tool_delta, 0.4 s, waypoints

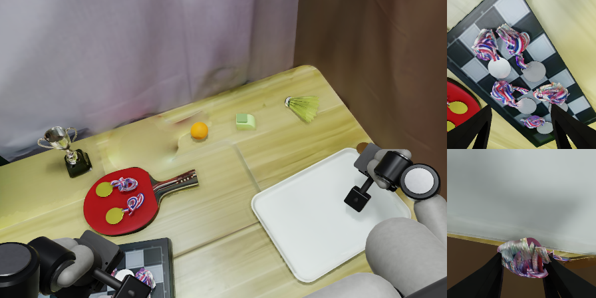R 378 794 451, 40 85 35, -72 5 69, 34. L -212 670 165, -1 100 0, -45 0 -89, 57. Camera 825, 0 84 54, 100 0 0

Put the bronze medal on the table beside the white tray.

R498501496500500501494 L500500500500500500501
